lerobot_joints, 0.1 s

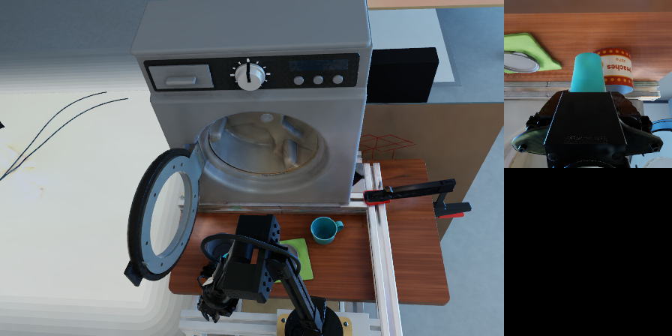R joints 84 9 60 -80 50 -26, 144 175 81, 75 -1 -66, 1 100 0, 42. Camera -202 -3 918, 57 15 -81, 9 -99 -12
{"j1.pos": 84.2, "j2.pos": 8.7, "j3.pos": 60.4, "j4.pos": -80.2, "j5.pos": 50.4, "j6.pos": -26.2, "grip.pos": 84}

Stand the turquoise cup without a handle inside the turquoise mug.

{"j1.pos": 74.2, "j2.pos": 0.5, "j3.pos": 66.9, "j4.pos": -77.4, "j5.pos": 51.9, "j6.pos": -28.0, "grip.pos": 63}
